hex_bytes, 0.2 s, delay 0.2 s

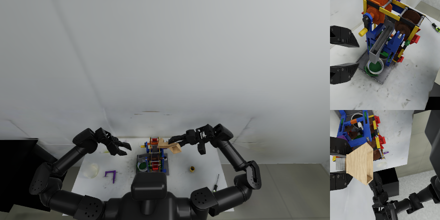R 59 828 448, -84 54 -3, -54 -81 22, 30. L -248 950 455, 47 88 11, -70 45 -56, 37. Camera 1232, 2 74 67, 100 -2 0

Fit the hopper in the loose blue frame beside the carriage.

7DA7B076D7DE82B951FFF76492D8697CB7B06B6A85
